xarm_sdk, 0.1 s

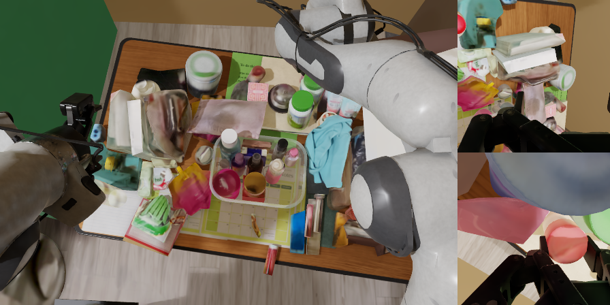R 677 -200 95, -5 -3 -100, -59 81 1, 41. L 380 231 371, 57 -5 -82, 82 -6 57, 87. Camera 148 -10 1034, 29 1 -96, 4 -100 0
right.set_servo_cartesian([677.5, -200.1, 94.6, 179.6, -3.1, -144.1])
right.set_gripper_position(402)
left.set_servo_cartesian([379.6, 230.9, 371.4, 145.3, 0.4, 85.6])
left.set_gripper_position(846)

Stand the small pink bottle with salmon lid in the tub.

right.set_servo_cartesian([678.9, -199.2, 137.0, 179.6, -3.2, -144.0])
right.set_gripper_position(5)
left.set_servo_cartesian([379.5, 230.9, 371.3, 145.3, 0.4, 85.6])
left.set_gripper_position(850)
